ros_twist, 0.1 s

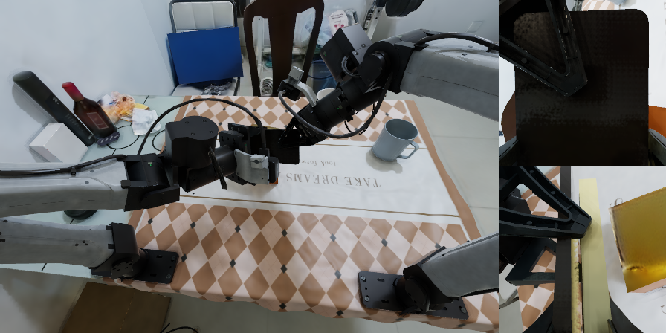R 237 -28 209, -11 73 -68, 84 -30 -46, 24. L 233 20 191, 68 -66 -32, -51 -10 -86, 77. Camera -79 -3 552, 58 10 -81, 11 -99 -5

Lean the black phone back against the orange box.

right_twist: {linear: {x: -0.008, y: 0.005, z: 0.004}, angular: {x: 0.01, y: -0.01, z: 0.03}}
right_gripper: {position: 0.008}
left_twist: {linear: {x: 0.002, y: 0.011, z: 0.008}, angular: {x: -0.02, y: 0.01, z: 0.04}}
left_gripper: {position: 0.060}
